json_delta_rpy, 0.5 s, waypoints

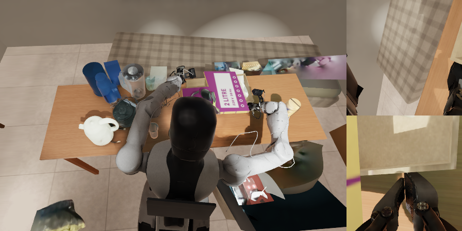R 538 -475 25, 50 37 -78, 18 -93 -33, 0. L 751 15 81, 82 -27 -51, -57 -33 -75, 106. Camera -194 46 1203, 46 1 -89, 7 -100 2

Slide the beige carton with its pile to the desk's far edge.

{"right": {"position": {"x": -4.6, "y": -7.0, "z": 6.7}, "rotation": {"roll": -0.1, "pitch": 0.2, "yaw": 0.1}}, "left": {"position": {"x": -2.2, "y": 3.3, "z": -1.6}, "rotation": {"roll": 0.3, "pitch": 0.1, "yaw": 0.2}}}
